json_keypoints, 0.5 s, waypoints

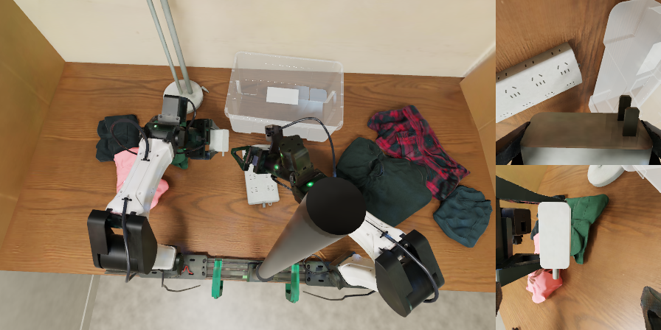R 310 47 199, 47 77 -43, 33 -61 -73, 93. L 357 142 172, 36 -50 -79, 91 1 41, 65. Camera -15 31 935, 36 1 -93, 5 -100 1
{"right": {"points": [254.0, -45.5, 250.4, 291.8, 81.2, 239.6, 328.8, 12.7, 157.6]}, "left": {"points": [313.7, 201.7, 266.4, 395.7, 142.2, 189.2, 318.0, 141.6, 154.2]}}

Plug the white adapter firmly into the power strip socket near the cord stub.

{"right": {"points": [257.9, -39.6, 258.7, 294.7, 87.5, 250.9, 333.8, 20.9, 168.4]}, "left": {"points": [315.1, 197.6, 262.3, 376.2, 135.7, 176.8, 335.7, 135.5, 159.3]}}
